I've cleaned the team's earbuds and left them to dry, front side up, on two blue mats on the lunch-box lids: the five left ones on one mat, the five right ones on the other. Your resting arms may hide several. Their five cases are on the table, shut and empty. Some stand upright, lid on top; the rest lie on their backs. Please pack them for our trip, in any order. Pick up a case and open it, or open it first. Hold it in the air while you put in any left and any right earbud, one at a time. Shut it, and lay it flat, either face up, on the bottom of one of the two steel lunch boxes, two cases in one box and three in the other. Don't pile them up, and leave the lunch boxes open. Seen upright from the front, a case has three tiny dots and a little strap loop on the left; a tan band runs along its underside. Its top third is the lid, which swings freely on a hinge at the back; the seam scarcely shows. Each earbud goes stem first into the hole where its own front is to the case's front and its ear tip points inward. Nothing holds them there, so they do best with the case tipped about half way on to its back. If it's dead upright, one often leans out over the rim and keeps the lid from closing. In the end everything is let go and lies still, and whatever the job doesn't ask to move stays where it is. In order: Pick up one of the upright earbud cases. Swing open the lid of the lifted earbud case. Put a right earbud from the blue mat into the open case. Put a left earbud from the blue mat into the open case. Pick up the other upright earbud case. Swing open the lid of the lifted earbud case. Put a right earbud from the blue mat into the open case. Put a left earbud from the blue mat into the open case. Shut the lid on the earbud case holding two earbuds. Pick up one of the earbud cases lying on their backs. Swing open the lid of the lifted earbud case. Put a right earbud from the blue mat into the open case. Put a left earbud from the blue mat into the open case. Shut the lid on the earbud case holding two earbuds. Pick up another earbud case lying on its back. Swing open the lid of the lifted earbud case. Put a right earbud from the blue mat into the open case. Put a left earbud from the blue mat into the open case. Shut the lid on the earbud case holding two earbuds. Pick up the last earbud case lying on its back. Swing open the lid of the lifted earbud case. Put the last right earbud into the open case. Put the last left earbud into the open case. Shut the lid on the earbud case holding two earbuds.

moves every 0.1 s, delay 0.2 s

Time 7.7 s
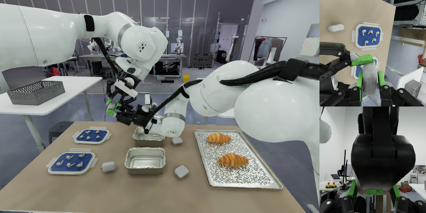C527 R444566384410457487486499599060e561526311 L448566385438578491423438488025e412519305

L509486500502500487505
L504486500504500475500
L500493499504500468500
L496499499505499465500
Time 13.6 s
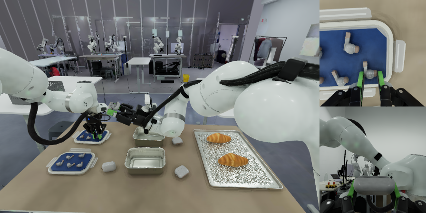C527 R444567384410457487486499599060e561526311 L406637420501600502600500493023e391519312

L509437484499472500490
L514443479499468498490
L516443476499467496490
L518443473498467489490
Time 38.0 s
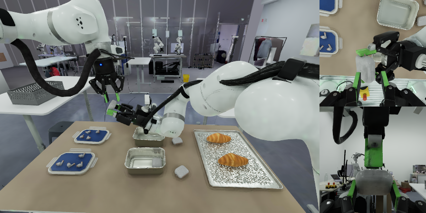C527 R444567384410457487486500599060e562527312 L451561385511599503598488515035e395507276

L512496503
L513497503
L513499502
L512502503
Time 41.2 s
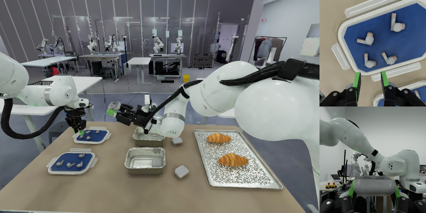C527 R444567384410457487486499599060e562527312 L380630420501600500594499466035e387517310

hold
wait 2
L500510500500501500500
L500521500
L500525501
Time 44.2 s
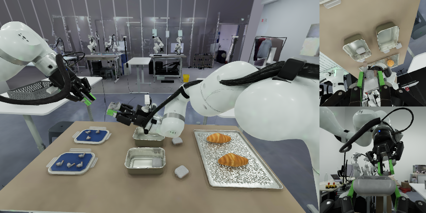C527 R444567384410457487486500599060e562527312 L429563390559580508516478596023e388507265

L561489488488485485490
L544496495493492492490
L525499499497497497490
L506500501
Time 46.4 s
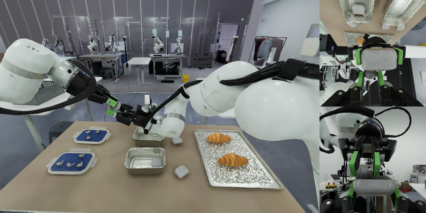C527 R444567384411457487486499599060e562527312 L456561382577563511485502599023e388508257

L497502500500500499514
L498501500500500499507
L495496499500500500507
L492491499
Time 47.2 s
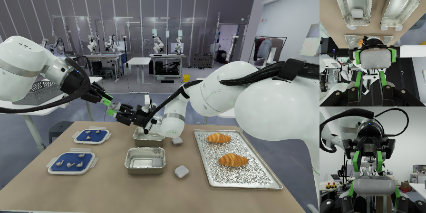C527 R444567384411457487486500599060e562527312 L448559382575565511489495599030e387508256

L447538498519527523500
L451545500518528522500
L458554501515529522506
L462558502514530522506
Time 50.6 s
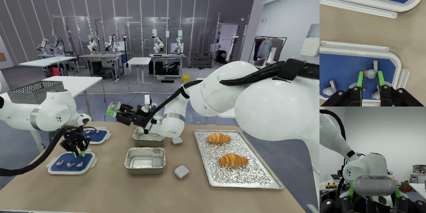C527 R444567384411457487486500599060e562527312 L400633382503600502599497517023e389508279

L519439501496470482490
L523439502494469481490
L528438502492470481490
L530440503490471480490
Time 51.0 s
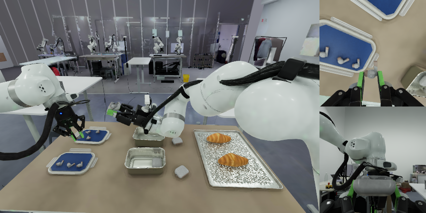C527 R444567384411457487486499599060e562527312 L406605383525597505581476554023e387507266

L534443503488472480490
L536444504486472480490
L541447504484473480490
L545450504483475479490
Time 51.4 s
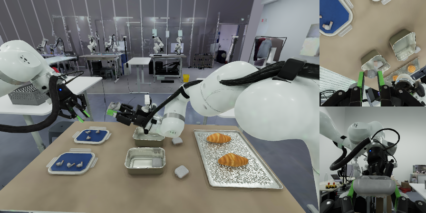C527 R444567384411457487486499599060e562527312 L419580384550586508540469586023e386507261

L552459506481477480490
L556465507480479480490
L559480508485485486490
L559492509490490490490
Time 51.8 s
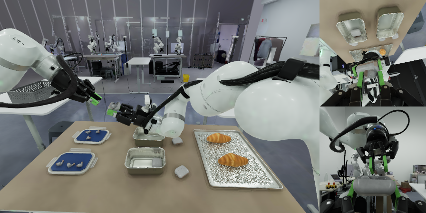C527 R444567384411457487486499599060e562527312 L439560386571570510498488599023e387507261

L536499505495495496490
L510500503
L494498501
L499499498
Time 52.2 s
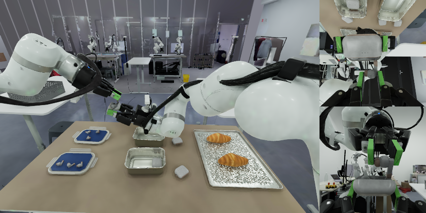C527 R444567384411457487486499599060e562527312 L458557389578562511485502599023e388507264

hold
hold
hold
hold
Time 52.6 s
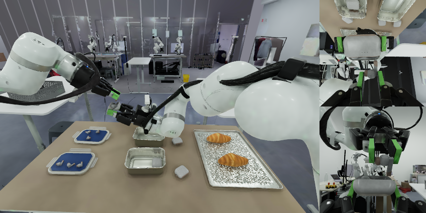C527 R444567384411457487486499599060e562527312 L457556389578562511485502599023e388507264

L497504500
L495508499
L494509499
L495507499
L497505502
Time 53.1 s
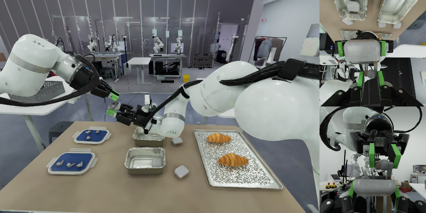C527 R444567384411457487486499599060e562527312 L456558389577563510485502599023e388507264

L499506504
L498506503
L497505501
L496503500
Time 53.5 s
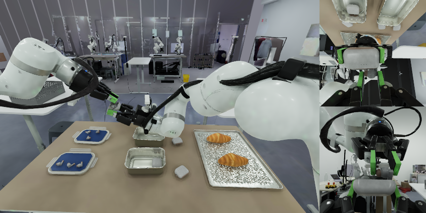C527 R444567384410457488487500599060e562527312 L455561389577563510485502599023e388507264

L497502500
L498500500501499499514
L498500500501499499507
L500499500501499499507
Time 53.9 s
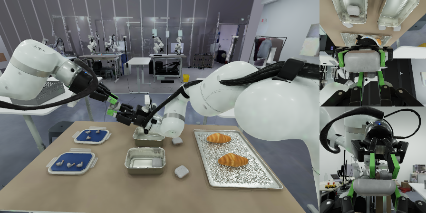C527 R444567384410457488487500599060e562527312 L454562389577562510485502599023e388507264

L503497499
L504498495500500500533
L504500491500500500533
L502504490500500500530
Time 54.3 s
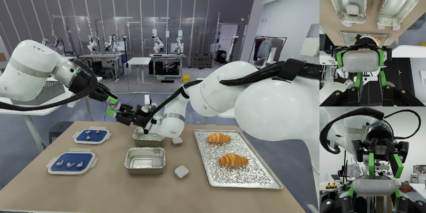C527 R444567384411457487486500599060e562527312 L454561389578562511485502599031e388507264

L500506492500500500522
L499506497501500500513
L499506499501500499505
L500504499500500499488
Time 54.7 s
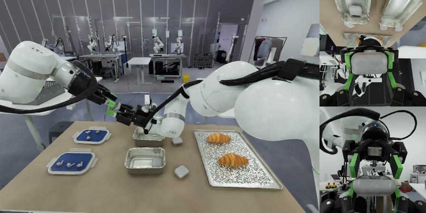C527 R444567384411457487486500599060e562527312 L455563386578562510485502599060e387507261

L500501499500500500489
L500499500500500500491
hold
L505492500500500500507
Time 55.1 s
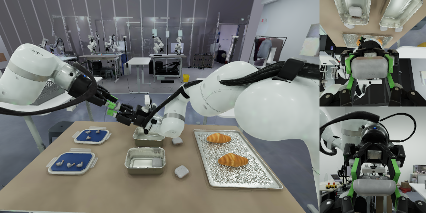C527 R444567384411457487486500599060e562527312 L455564386578562511485502599051e387507261

L509484500500500500507
L512484501499500509505
L510492501498500518500
L510499502496500530460
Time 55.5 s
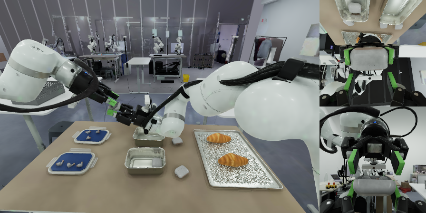C527 R444567384411457487486500599060e562527312 L457561386577563511485502599058e388507262

L508506503495500537460
L508508504494500540460
L508507504494499539465
L506507504494499539474
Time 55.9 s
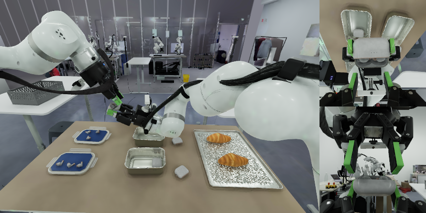C527 R444567384411457487486500599060e562527312 L461562386542591506485500599042e393507269

L508504504495500539483
L508502504496500532491
L507501504497499524500
L500499502498499511500
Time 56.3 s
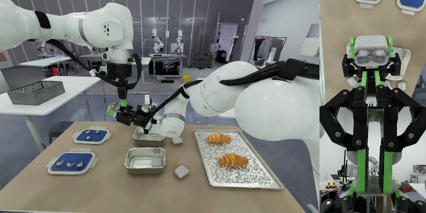C527 R444567384410457487486500599060e562527312 L463566386488599498485500599011e401511290

L499496500499500503500
L497497499
L498499498
L501502499
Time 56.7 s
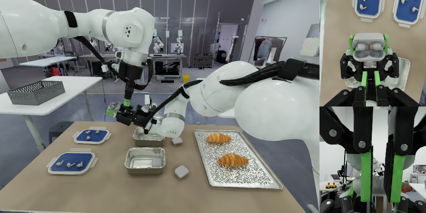C527 R444567384410457487486500599060e562527312 L464565387472596496485500599011e407515301

L501500500
hold
L496505499
L491510498
L488513498
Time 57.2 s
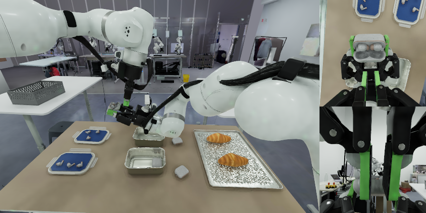C527 R444567384410457487486499599060e562527312 L464566387472596496485500599011e407515300

L489512498
L493503498
L493496499
L493487500
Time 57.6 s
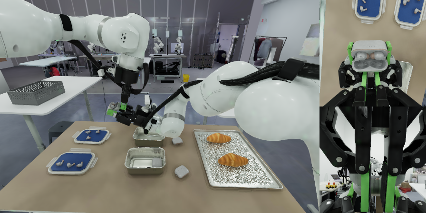C527 R444567384410457487486499599060e562527312 L460570386473596496485500599011e405513297

L492485499
L492487499
L490489498
L488493499
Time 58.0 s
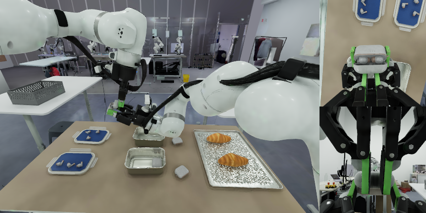C527 R444567384410457488486499599060e562527312 L458566386473596496485500599011e404513296

L488495498
L495495498
L500491499
R506502500501500494490 L486483501501499498500
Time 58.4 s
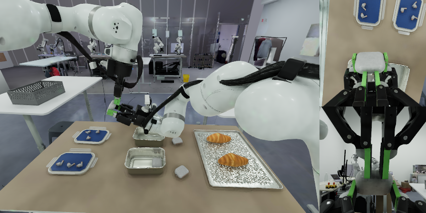C527 R444567384410457487486500599060e562526312 L454563386473596496485500599011e403512294

R512505499501500487490 L470477501502498495500
R525511497502500473490 L448482501503496489500
R533517493502499464490 L439492499504495485500
R534524491503500459490 L436510500504495483540
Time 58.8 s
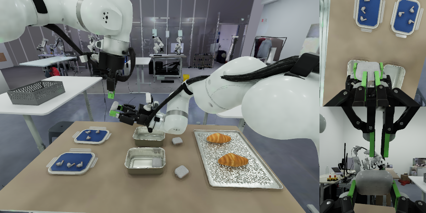C527 R448570384405470487486500599060e565523308 L446555386478598497482499598011e400511289

R529528489503500460490 L438518500503495483540
R521537488503500460490 L447523501503495484540
R520537489503500461490 L452523502503495485540
R517539490503501461490 L474515500502498492535
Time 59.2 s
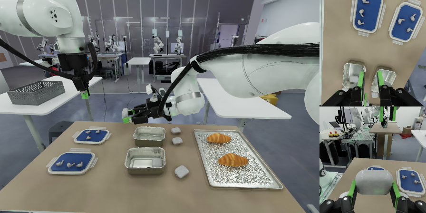C527 R461580381405527487487503599060e575513294 L420558387502600501474499596026e392507271

R515540490503502460490 L491507499501500497527
R512541491504502460490 L504499500500500500519
R510540493505503460490 L500500500500499500511
R508541496505503460490
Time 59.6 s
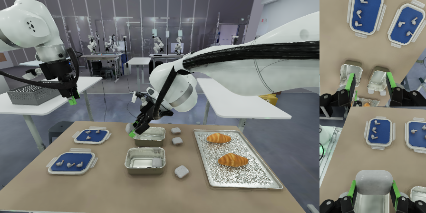C527 R468596376434575490490505599060e575512289 L411563387512599504471500596059e390507265

R506541497505503460490
R503539500504502468490
R501537502503502476490
R502525503502501488490
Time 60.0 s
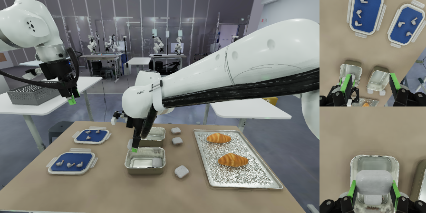C527 R472612372479598496495503600060e567515292 L410563387512599504470500595066e390507265

R500512503502500495490
hold
hold
hold
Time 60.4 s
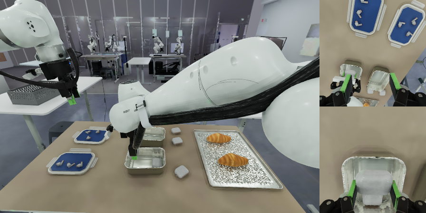C527 R473623373501600500496500600060e558520296 L410563387512599504470500595066e390507265

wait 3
R499513500
R499525500
R499536501
R499536501
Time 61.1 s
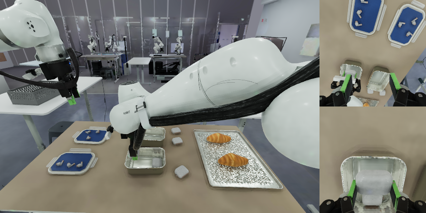C527 R473624373501600500496500600060e557520296 L410563387512599504470500595066e390507265

R499523500
R499514500
R499504500499501501514
R500502500499501500507
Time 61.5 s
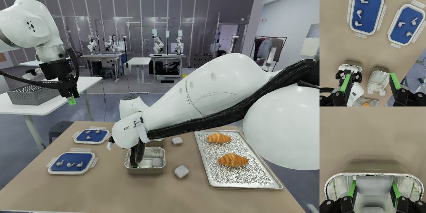C527 R472638373501600500496500600060e553524299 L410563387512599504470500595066e390507265

R500493500500500500507
R499483500
R502467499 L519507505
R504457499 L538514510
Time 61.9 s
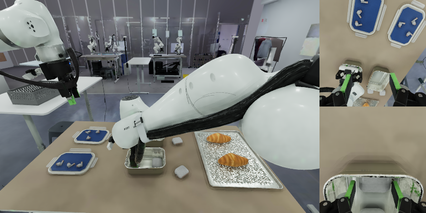C527 R472637373501600500497500600067e554523299 L410563387512599504470500595066e390507266

R519450502 L557522516
R533448504 L560524518
R550456507499500500510 L560522518
R556464507499500500510 L561522517
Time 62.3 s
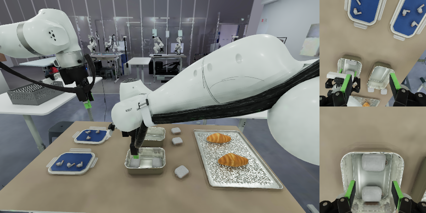C527 R476619374501600501497499600067e561518295 L427569390512599504470500595066e392507271

R560476509499500500507 L559524518
R561480510 L560525518
R563484510 L560525518
R564486511 L560525518
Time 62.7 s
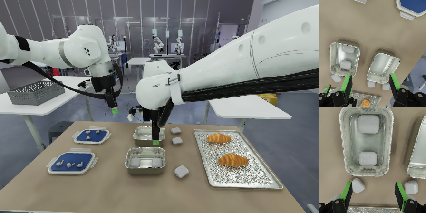C527 R500604378501600500498500600077e575511288 L452580397512599504470500595066e396509284

R564489511500500500500 L559526518
R564491511 L559527518
R564493511 L558528518
R564494511500500500500 L558529518
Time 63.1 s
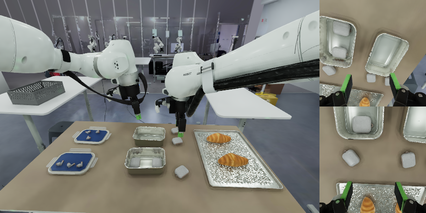C527 R527598384501600500499500600076e586508282 L477591403512599504470500595066e403515300

R565495512 L558531517
R564496511 L558532517
R564497512500500500500 L555534517
R564497512 L553536517
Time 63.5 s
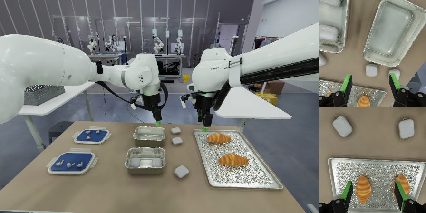C527 R554596390501600500499500600076e593508277 L501604410512599504470500595066e414527316

R564498512 L548542515
R564498512499500501500 L543546513
R557499512 L528538509
R550500512 L517526506
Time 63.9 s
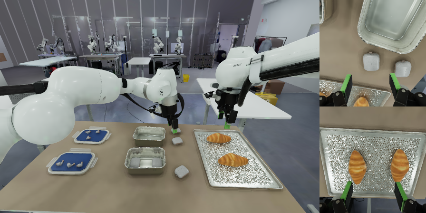C527 R582594395501600500500500600076e597508277 L522621415512599504470500595066e428545326

R523500506 L505508503
R505500501
R495500499
hold
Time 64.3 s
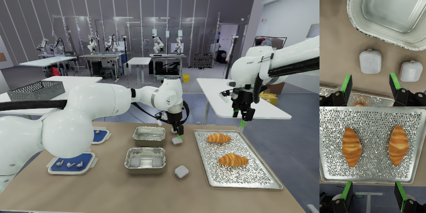C527 R598594399501600500500500600076e598508279 L528630418512599504470500595066e434557329

hold
hold
hold
hold
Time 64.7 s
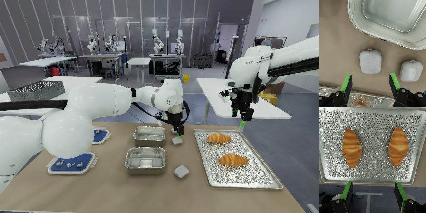C527 R598594399500600500500500600076e598508279 L528630417512599504470500595066e435557329

hold
L500511500
L500522500
L501530501
L501529501
L500517500
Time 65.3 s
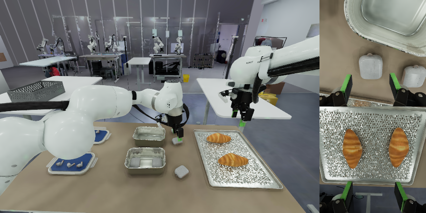C527 R597594399500600500500500600076e598508279 L528636417511599504470500595066e435558330

L500509500500499500500
L500502500500499500460
L500501500500500500460
R479496498499500508500 L500499500500500500460e504497495
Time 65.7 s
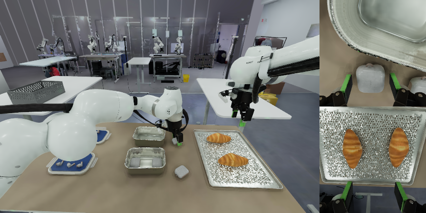C527 R597594399500600500500500600076e598508279 L528643418511599504469500595064e435560330

R458493496498499517500 L500497500500500500460e505497495
R440489495497498524500 L498476498501503500460
R436489495497499526500 L494457497501506500460
R433490496497499527500 L477444493501516501460
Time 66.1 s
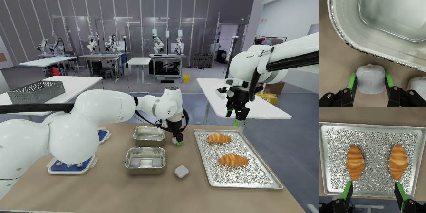C527 R589593398488599498499502600076e598508279 L528643418511599504469500595048e437560329

R433490497498498526500 L468448487502524501490
R434491496498498526500 L457456484503529500490
R434490496498499527500 L453458482504532499490
R434490496498499527500 L449462480505534494490
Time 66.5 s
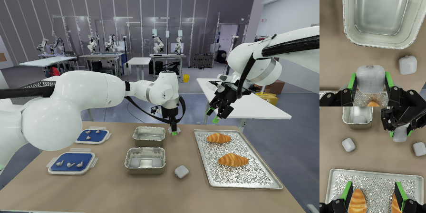C527 R557588395447585493495505600076e596508281 L519620415511599504497496600048e428544324

R434491496498499527500 L449465479506534488490
R433491496498499527500 L449471479506530484490
R461496498499499516500 L467483484504518488490
R462495499499499515500 L474484486504517488490
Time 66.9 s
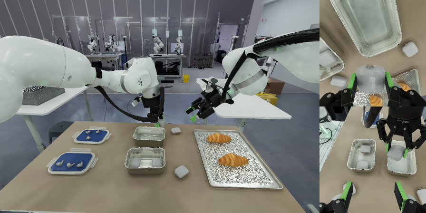C527 R529583392419557489491506599076e593509285 L499603408524597505543485589048e410523312

R476492499499500510500 L485489489505516490490
R458495497499500516500 L468481488506517487490
R474499499500500510500 L475486488507514490490
R458495497499500517500 L471482485507516487490
